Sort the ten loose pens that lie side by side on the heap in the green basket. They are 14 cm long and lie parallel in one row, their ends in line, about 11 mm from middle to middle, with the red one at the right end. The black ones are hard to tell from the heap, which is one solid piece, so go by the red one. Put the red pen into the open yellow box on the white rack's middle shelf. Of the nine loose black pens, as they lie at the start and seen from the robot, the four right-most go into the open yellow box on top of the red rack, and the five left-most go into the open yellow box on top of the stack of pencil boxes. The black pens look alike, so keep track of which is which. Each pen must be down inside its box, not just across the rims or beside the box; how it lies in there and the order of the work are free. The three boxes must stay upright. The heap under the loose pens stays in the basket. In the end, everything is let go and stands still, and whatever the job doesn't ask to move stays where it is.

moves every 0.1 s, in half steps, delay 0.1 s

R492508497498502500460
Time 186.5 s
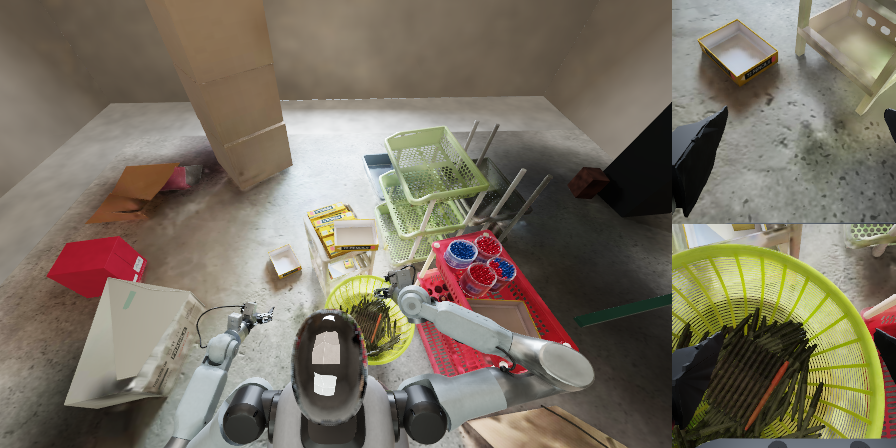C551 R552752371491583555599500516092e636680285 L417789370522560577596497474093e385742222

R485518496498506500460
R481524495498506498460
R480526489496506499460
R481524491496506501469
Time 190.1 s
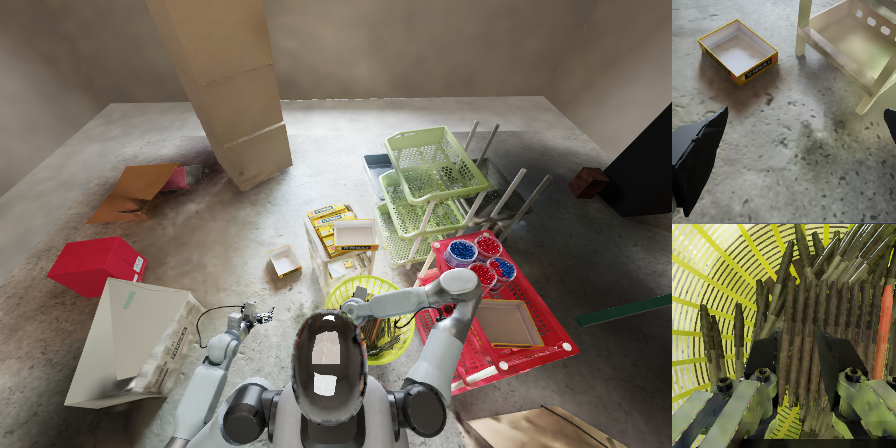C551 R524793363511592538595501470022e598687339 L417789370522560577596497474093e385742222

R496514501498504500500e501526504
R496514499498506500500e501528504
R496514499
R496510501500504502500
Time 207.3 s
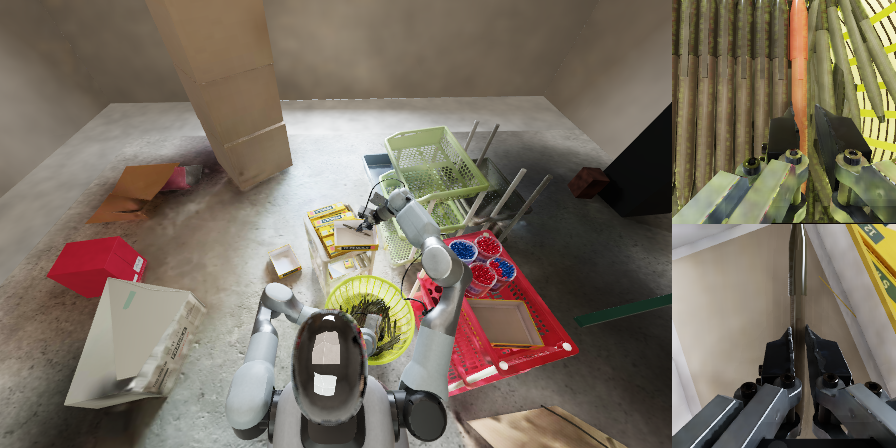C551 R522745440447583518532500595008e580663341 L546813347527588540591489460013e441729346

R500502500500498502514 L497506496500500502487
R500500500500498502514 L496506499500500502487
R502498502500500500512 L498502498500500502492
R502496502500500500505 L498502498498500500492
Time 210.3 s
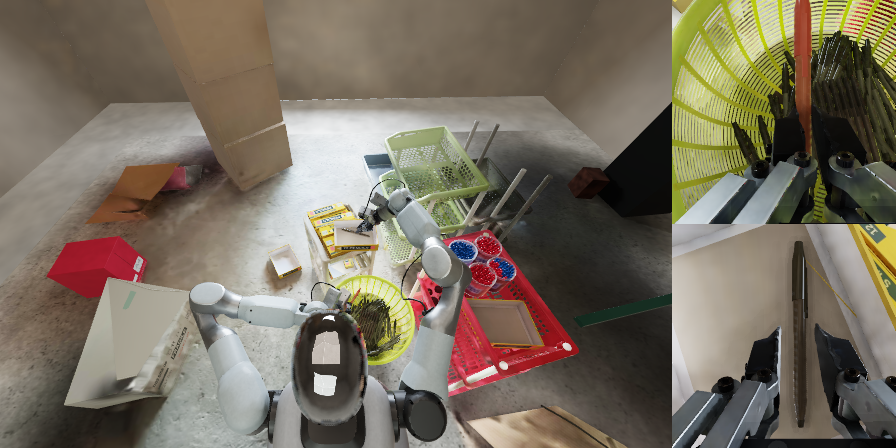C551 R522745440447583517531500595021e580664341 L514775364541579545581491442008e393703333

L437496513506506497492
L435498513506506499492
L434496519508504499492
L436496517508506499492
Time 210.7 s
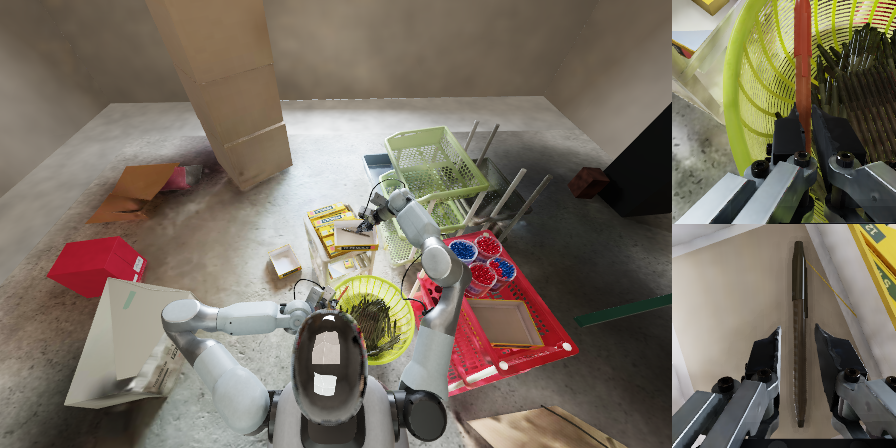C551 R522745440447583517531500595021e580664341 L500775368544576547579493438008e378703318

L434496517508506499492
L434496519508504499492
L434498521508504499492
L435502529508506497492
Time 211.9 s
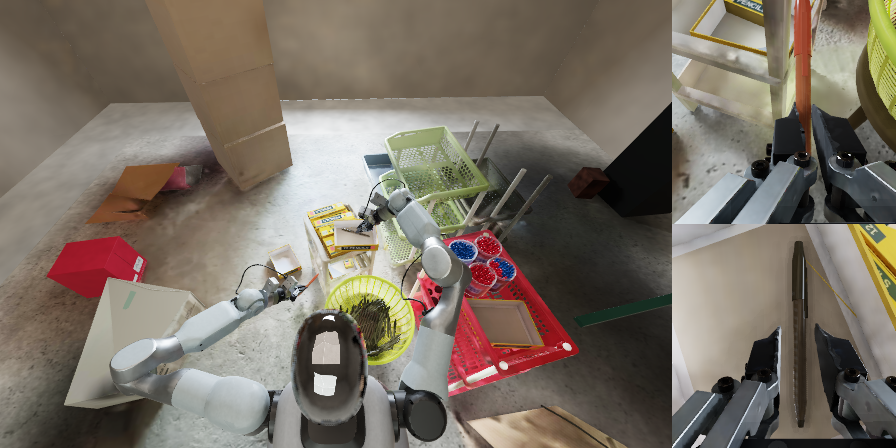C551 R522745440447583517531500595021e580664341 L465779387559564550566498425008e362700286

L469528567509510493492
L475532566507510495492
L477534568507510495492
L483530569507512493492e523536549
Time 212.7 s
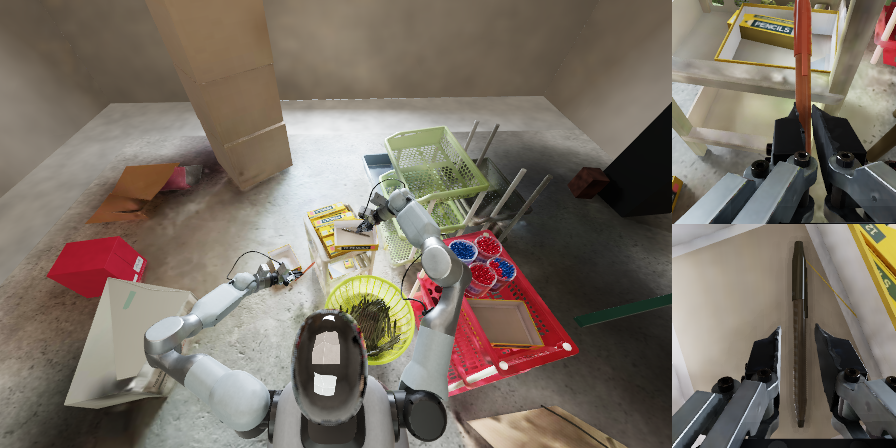C551 R522745440447583517531500595021e580664341 L458791411574551544552498415008e370709304

L492510529
L493508523502502500492
L499504522504504497492
L501506522504504497492
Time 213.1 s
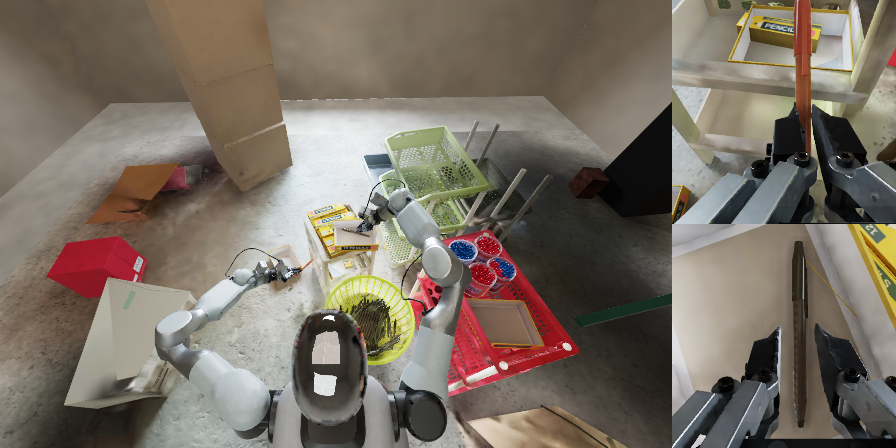C551 R522745440447583517531500595021e580664341 L456793417576549543550499413008e373712309

L497506519
L499504518502502500492
L502502516504504497492
L502504516
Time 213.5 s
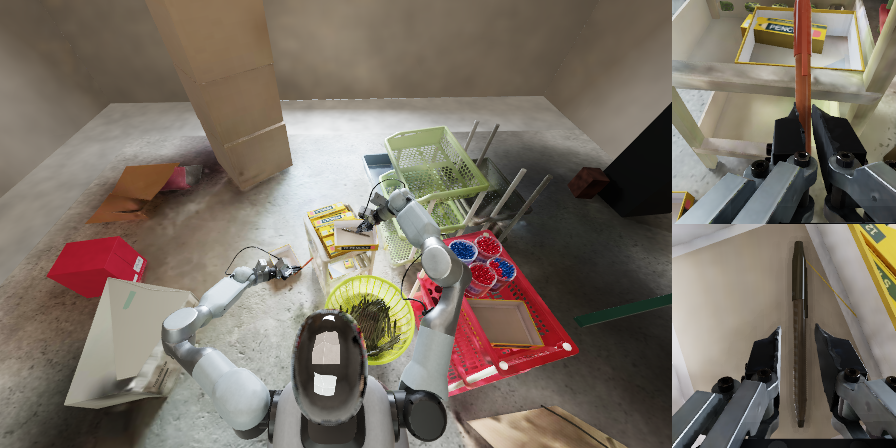C551 R522745440447583517531500595021e580664341 L455795420577548542548499412008e376714313

L498506516502502498492
L502500512
L503498506
L504496501
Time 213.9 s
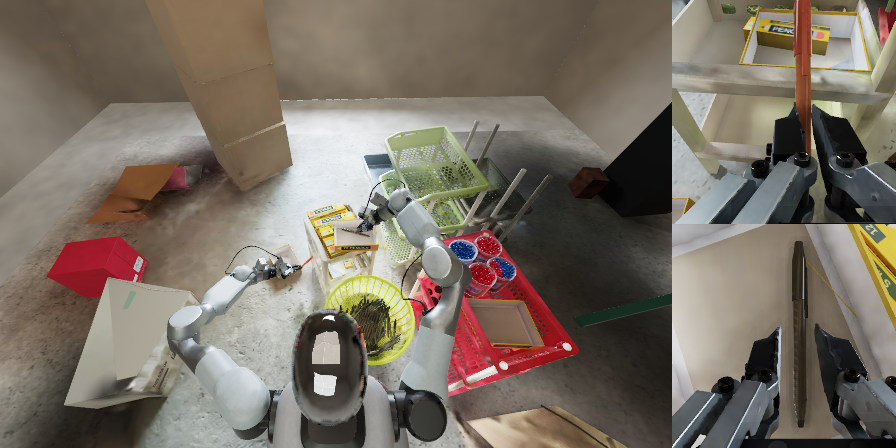C551 R522745440447583517531500595021e580664341 L455796422578546541547499412008e378716315

L506496501
L506496501
L506496501
L504498501
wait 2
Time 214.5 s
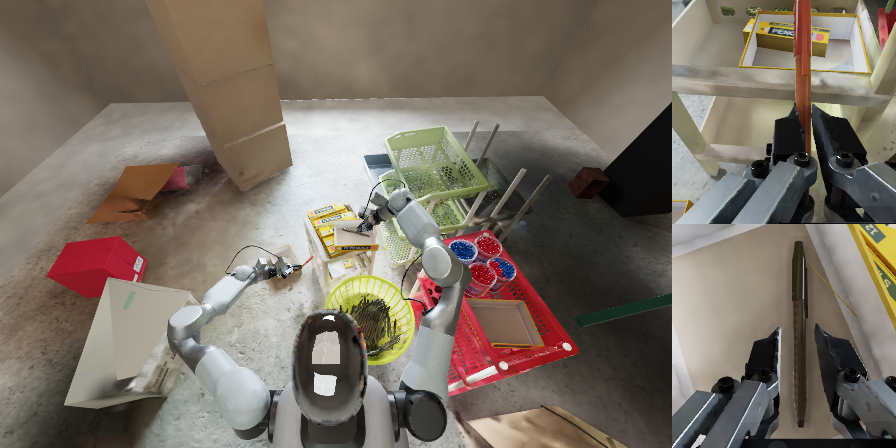C551 R522745440447583517531500595021e580664341 L455795422579546541547499412008e378716315

hold
R502490500 L508504501489494495492
R504478499 L517508504476486489492
R506470501 L525510503472482486492
R508468501 L525510503472482486492
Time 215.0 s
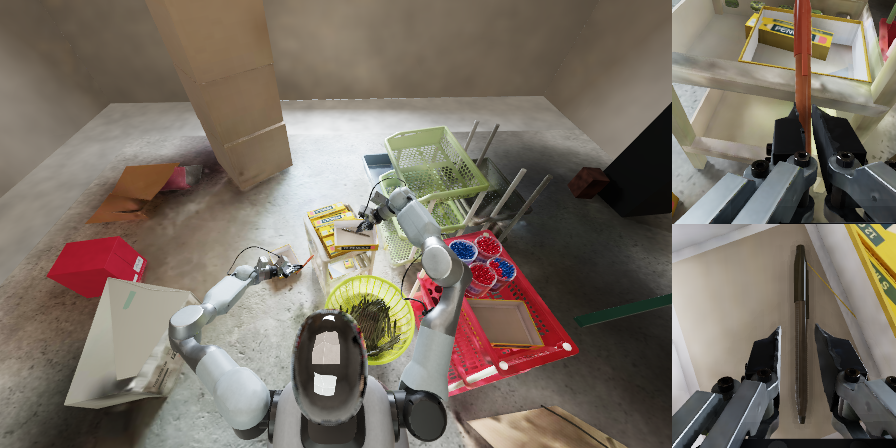C551 R523743440446583517531501595021e580663340 L457796423578547542553487416008e378717316

R508472499 L525510503472484486492
R508472499 L525510503472484486492
R508472499 L523512503472482486492
R508470501 L521512503472482486492
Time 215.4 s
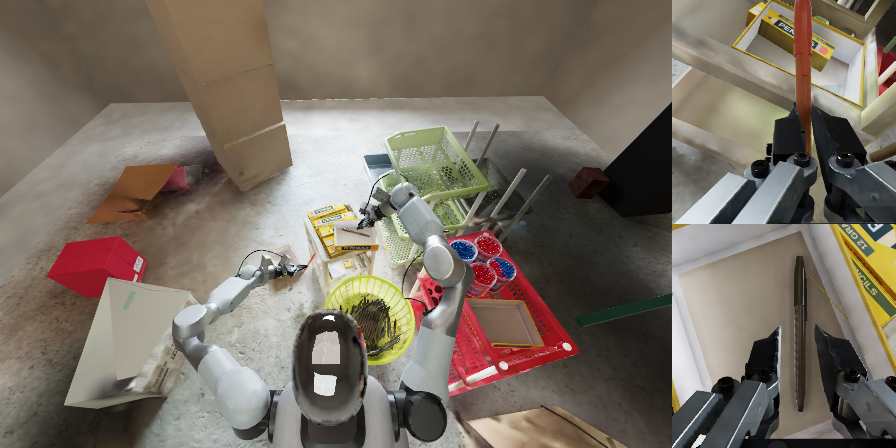C551 R523737439446583517531501595021e580661339 L461798424578547542560464429008e380719317

R510472499 L525510503472484486492
R509472495502504500500 L523510503472482486492e506522499
R511474488 L523512503472482488492e508524497
R508478483500504500500 L527512502472482488492
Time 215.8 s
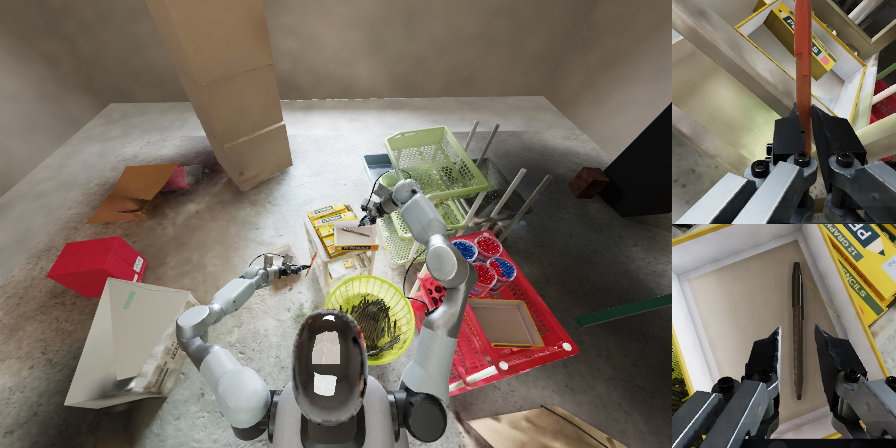C551 R525731439447583518532500595021e581658337 L465801426577548543564444448008e381722317

R507488481500506500500 L531506506474484487492
R505492477500506502500 L529508506474486489492
R503496479 L521508505481490493492
R501498482498504500500 L519506507485492496492
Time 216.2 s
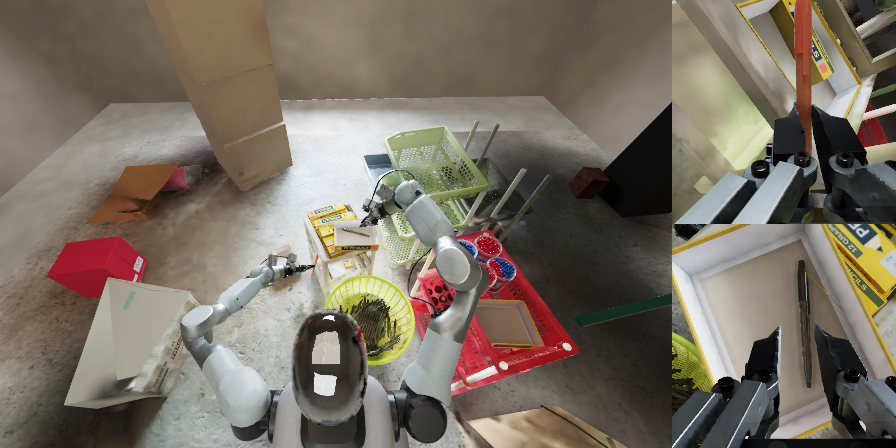C551 R526728435447582520535500594021e585654333 L471802427576550542564431467008e384725319

R502500484 L520508511483490496492
R503500481500504500500 L526506513483490494492
R504500485 L517506508487492496492
R502500486500504502500 L515508508488492498492
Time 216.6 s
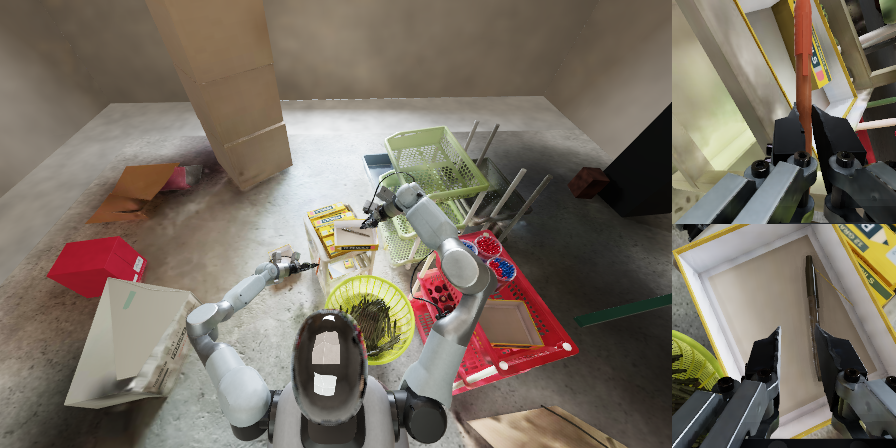C551 R526728432448583522538500593021e588651330 L476803429575552542563425479008e387726321

R502502486 L519508509484490498492e517490522
R503502481498504500500e504480483 L528506510483492496492e520488526
R502500484e498478484 L522504513486492498492
R504502485500504498500 L518506514486492498492
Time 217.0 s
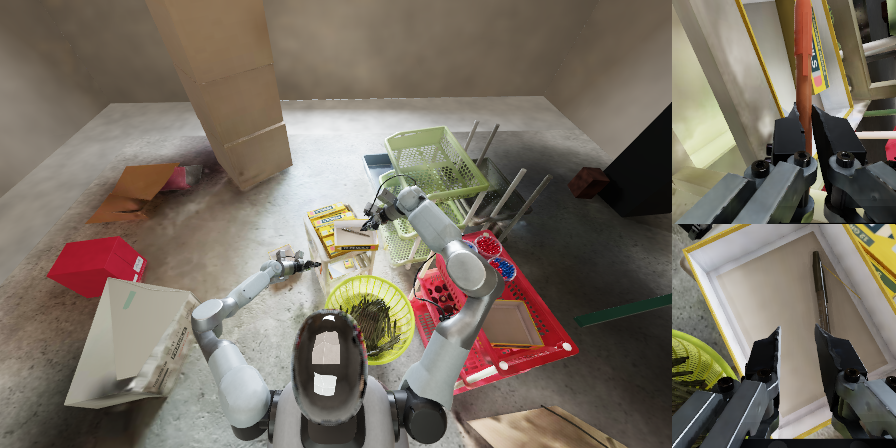C551 R527728429448582523540501591021e590649327 L480805431574554541562422492008e390725325

R502504486 L522504513486492498492
R502502484500504500500 L524502515484490498492
R504502485 L524502513486492498492
R501502482500504502500 L522502513486492498492e523490523
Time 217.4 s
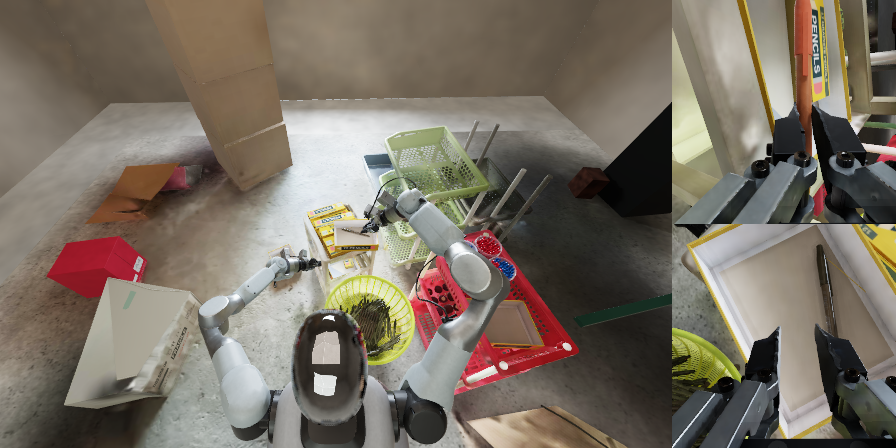C551 R527728427449582524543500590021e591647324 L485806433572558539561421506008e394726328

R504502483e500478482 L520504513485490496492e523490523
R503502481500504500500e494476483 L520506515486490498492
R506504485500504498500 L520510511486492500492
R500504488 L513502508492496499492
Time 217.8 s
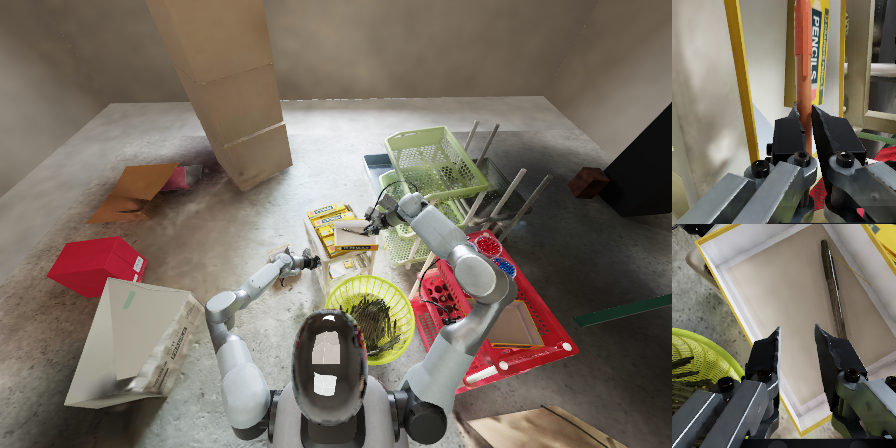C551 R527728424449582526545500589021e592644321 L490807436571560537558421519008e399726332

R503502490500504500500 L509502509494498501492
R504500487 L509508509493496505492
R504502483500504500500e496482484 L517506508491498505492e521516507
R504504487e492480485 L515504508492498503492e521520505
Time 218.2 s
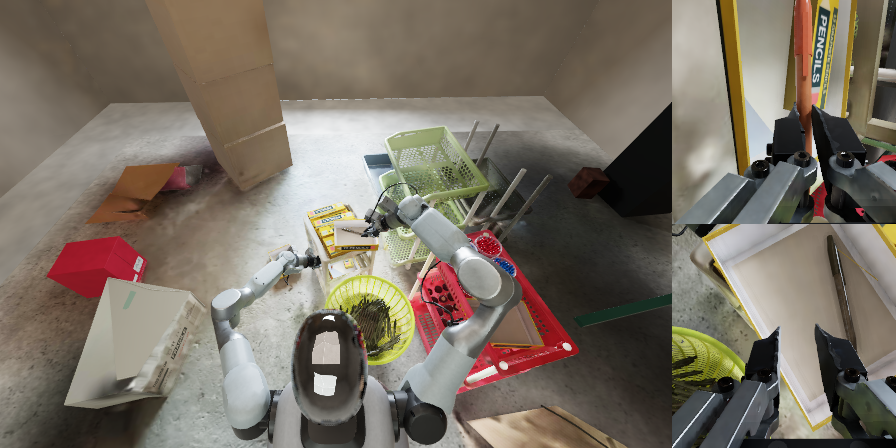C551 R528729422449582527547500588021e593642319 L493809437569564535559423525008e403726334

R503502490 L507506507494496501492
R501502490500502500500 L502512502494498503492
R501502490500504502500 L506510503497500505492
R502502488 L508508503497500506492
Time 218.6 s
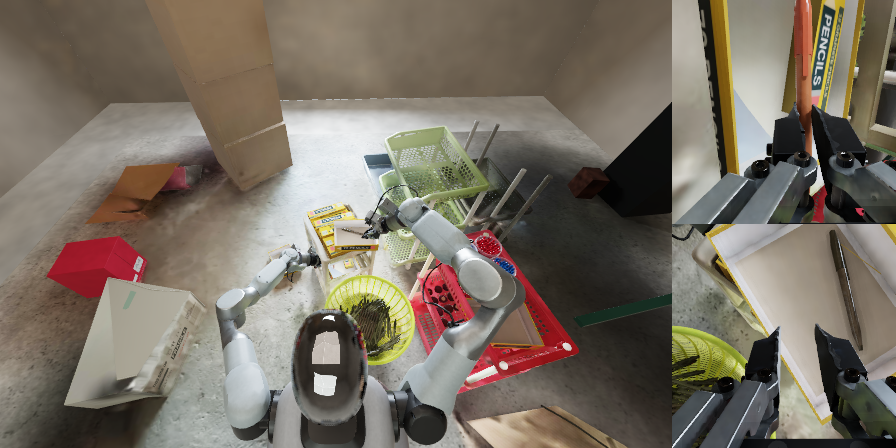C551 R528729420450582529549499587021e592640317 L495811438567567533560425529008e407729336

R503502490498504500500e490484489 L506506503497500506492e514516502
R503502492e486482490 L505506503e514520500
R503502492 L506508501496500503492
R503502494 L502510500
